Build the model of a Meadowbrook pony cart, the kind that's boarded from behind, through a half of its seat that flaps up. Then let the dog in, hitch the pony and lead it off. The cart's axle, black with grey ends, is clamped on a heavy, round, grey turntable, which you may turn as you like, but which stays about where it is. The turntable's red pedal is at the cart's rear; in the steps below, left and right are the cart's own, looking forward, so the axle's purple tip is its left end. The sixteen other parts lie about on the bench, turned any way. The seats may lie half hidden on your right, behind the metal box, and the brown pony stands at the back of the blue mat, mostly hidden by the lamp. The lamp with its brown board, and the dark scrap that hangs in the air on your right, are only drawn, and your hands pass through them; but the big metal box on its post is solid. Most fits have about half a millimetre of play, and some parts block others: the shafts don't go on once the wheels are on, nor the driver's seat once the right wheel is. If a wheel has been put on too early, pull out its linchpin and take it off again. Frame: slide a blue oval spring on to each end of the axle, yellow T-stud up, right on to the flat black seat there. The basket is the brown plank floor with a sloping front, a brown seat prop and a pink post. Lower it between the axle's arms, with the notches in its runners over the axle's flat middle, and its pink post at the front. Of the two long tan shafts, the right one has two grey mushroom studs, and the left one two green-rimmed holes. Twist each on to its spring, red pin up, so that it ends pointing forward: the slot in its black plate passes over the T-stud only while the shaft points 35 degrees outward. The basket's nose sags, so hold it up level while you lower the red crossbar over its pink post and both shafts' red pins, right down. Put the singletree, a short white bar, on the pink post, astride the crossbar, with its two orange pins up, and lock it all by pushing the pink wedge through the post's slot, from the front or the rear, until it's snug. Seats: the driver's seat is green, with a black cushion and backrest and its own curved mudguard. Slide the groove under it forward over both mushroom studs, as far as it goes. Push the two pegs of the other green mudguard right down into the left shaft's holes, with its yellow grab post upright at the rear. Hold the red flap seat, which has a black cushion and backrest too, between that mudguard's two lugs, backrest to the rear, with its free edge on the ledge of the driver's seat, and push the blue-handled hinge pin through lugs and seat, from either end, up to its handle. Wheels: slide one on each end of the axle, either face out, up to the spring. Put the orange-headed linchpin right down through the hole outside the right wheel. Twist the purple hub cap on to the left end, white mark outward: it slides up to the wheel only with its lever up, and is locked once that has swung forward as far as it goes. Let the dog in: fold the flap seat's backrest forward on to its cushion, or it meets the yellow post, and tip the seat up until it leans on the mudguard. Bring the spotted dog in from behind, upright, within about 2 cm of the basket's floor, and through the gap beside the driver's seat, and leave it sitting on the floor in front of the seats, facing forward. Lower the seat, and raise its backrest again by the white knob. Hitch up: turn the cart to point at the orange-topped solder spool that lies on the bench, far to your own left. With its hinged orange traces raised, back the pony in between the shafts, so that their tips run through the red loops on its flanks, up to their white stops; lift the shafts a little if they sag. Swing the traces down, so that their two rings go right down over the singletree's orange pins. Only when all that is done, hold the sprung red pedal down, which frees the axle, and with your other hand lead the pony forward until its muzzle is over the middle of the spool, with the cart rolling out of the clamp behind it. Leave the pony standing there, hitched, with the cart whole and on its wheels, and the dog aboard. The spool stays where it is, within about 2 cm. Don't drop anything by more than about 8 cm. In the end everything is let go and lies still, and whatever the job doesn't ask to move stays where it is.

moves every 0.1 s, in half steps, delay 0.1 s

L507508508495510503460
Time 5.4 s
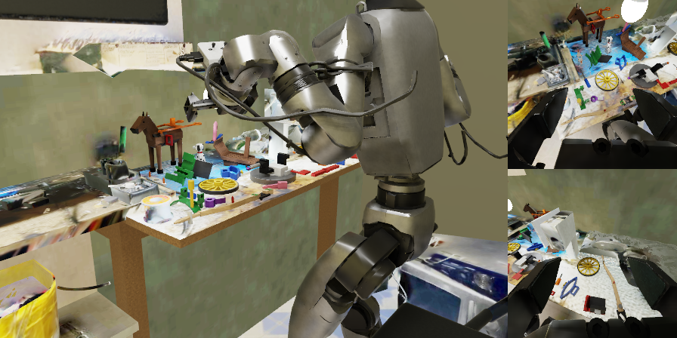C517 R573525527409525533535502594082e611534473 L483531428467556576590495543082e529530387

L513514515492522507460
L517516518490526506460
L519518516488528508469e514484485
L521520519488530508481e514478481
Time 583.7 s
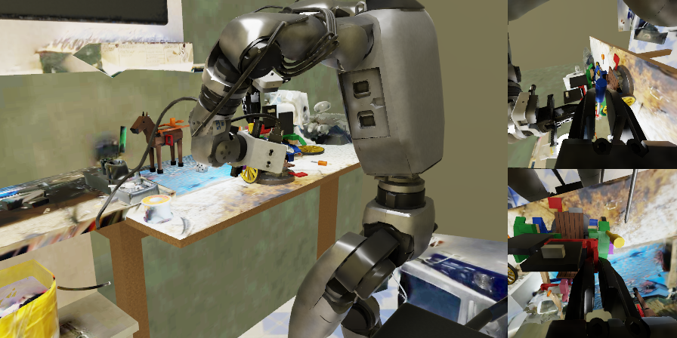C517 R502543474509599492418503443005e539484494 L511550446557523579478597488012e500500394

R496498499
R496496499
R496496499
R496496499
R494496499
R494496499
R494496499
R496496499
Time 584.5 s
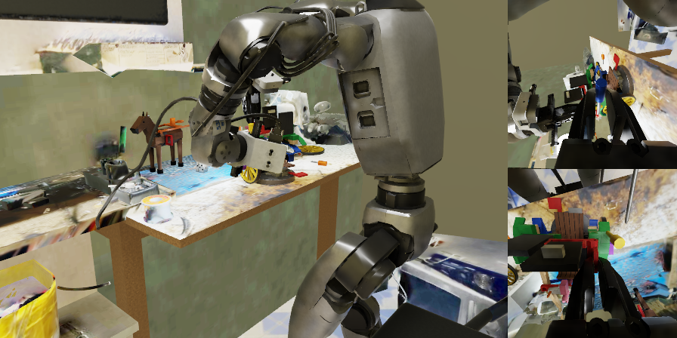C517 R502543474509599492418503443005e539484494 L511550446557523579478597488012e500500394

R496496499
R496496499
R496496499
R496496499
R496496499
R496498499
R496498499
R496498499
R496498499
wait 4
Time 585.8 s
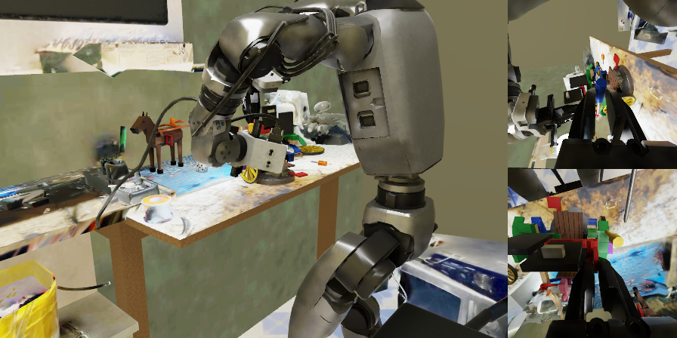C517 R502543474508599492418503443005e539483493 L511550446557523579478597488012e500500394

R498498498
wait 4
R500502500
R500504500
R500506502
R502508502
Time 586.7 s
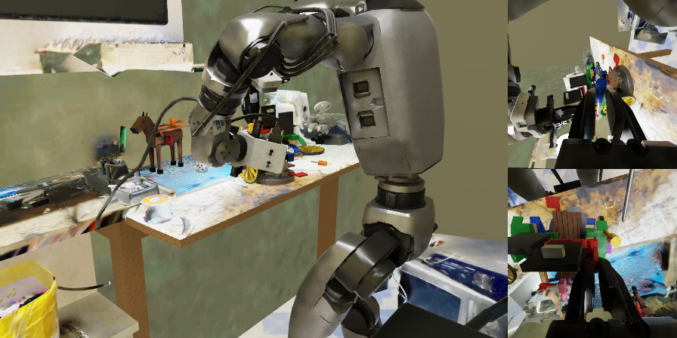C517 R501543473508599492418502443005e539483493 L511550446557523579478597488012e500500394

R503508503
R504508501
R506510501
R503510505
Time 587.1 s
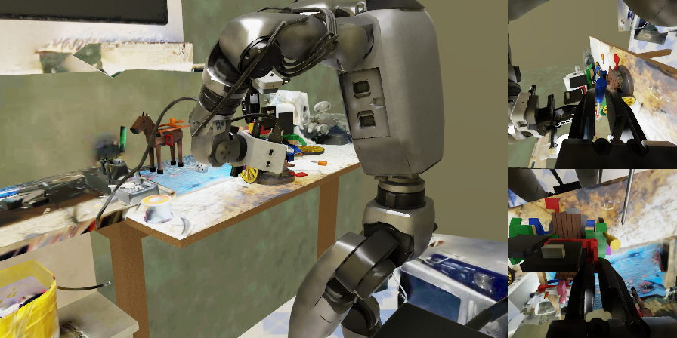C517 R501544473508599491418502443005e539484493 L511550446557523579478597488012e500500394

R503512507
R501512506
R501514506
R503516507
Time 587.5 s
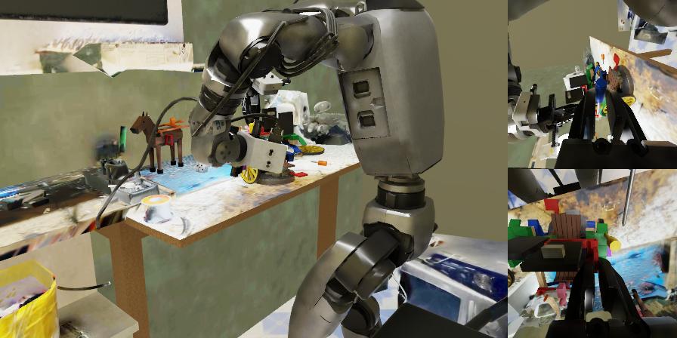C517 R502544472508599491418502443005e539484493 L511550446557523579478597488012e500500394

R502514509
R502514509
R502512511
R504512511
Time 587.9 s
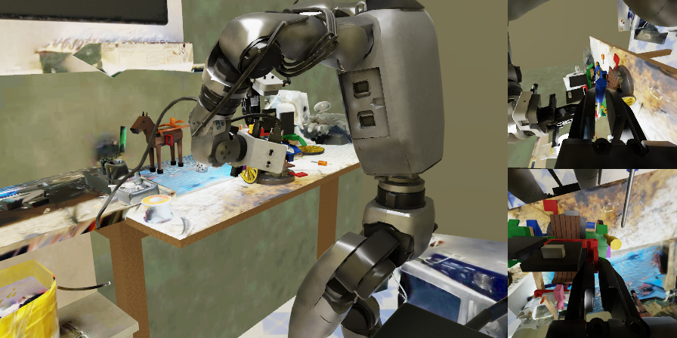C517 R502545472508599490418501442005e538484493 L511550446557523579478597488012e500500394

R502512511
R502512511
R504512511
R504512511
R504512511
R504512511
R504512511
R504512511
R502512511
R502512511
R501508513
R503506513
R503502513
R504500511
